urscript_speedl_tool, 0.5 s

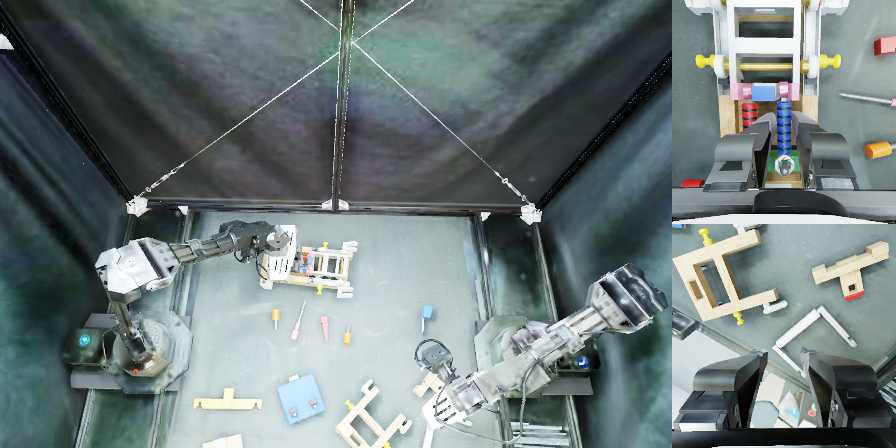R 251 1053 64, -17 98 -11, 87 20 45, 28. L -64 1174 438, 29 96 -3, -11 0 -99, 13. Camera 1236, 3 90 44, 100 -3 0

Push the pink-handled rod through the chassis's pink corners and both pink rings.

speedl(in_tool([0.000, 0.000, 0.000, 0.00, 0.00, 0.00]), a=5) # right
rq_move(136) # right
speedl(in_tool([0.004, -0.003, -0.007, 0.02, 0.02, 0.01]), a=5) # left
rq_move(155) # left
